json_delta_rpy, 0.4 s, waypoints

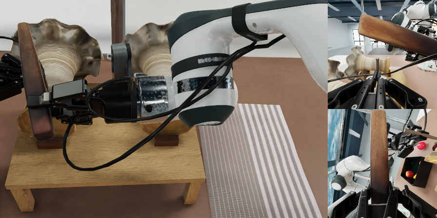R 387 129 373, -9 100 -1, 30 2 -95, 41. L 524 160 311, 2 -100 -8, -100 -2 0, 6. Camera -13 -26 812, 67 -11 -74, -7 -99 9

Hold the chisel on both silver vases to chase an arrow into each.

{"right": {"position": {"x": 1.2, "y": -1.1, "z": -3.6}, "rotation": {"roll": 0.1, "pitch": 0.3, "yaw": 0.0}, "grip": 0.02}, "left": {"position": {"x": -0.1, "y": 3.2, "z": -2.8}, "rotation": {"roll": 1.1, "pitch": -0.1, "yaw": 0.1}, "grip": 0.00}}
